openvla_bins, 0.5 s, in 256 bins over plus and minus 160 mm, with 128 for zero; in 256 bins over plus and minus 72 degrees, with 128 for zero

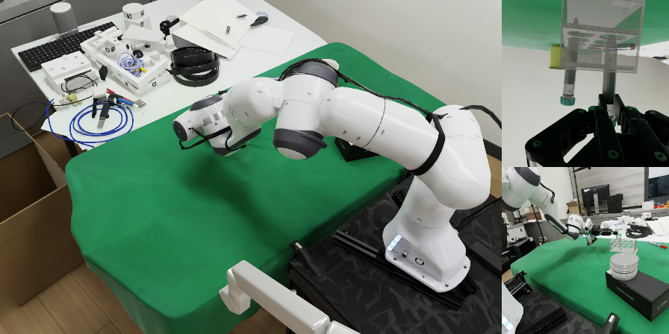R -14 -258 1513, 58 -44 69, -81 -41 42, 15. Camera 1053, 1 -68 -74

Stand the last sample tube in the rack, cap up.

128 130 131 127 128 128 0
